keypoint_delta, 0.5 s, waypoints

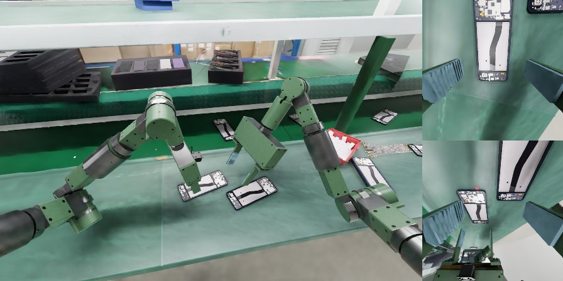R 89 482 406, -41 89 -19, 44 0 -90, 85. L -61 500 392, 16 98 8, 43 0 -90, 86. Base. Camera 565, 0 66 75, 100 -1 0

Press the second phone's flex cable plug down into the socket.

R514499498498500503501499495 L483481493497500503500500495 B500500500
